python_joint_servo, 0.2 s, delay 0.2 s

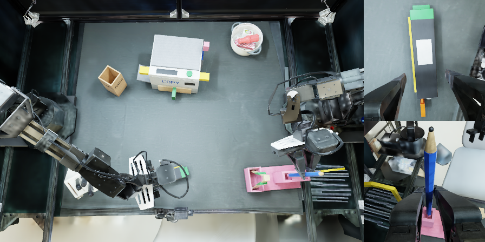R joints 4 -26 53 64 87 -119, -206 -333 214, -87 -25 -42, -27 96 -1, 10. L joints -36 16 16 24 46 -67, -209 83 62, 9 -36 -93, -97 -26 1, 56. Camera -236 -4 906, 25 0 -97, -1 -100 0
right.servo_j([0.073, -0.449, 0.929, 1.114, 1.522, -2.084])
right.gripper.move(0.010)
left.servo_j([-0.624, 0.286, 0.286, 0.421, 0.794, -1.172])
left.gripper.move(0.056)

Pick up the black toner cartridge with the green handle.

right.servo_j([0.073, -0.420, 0.964, 1.117, 1.492, -2.145])
right.gripper.move(0.000)
left.servo_j([-0.622, 0.334, 0.319, 0.455, 0.724, -1.213])
left.gripper.move(0.057)
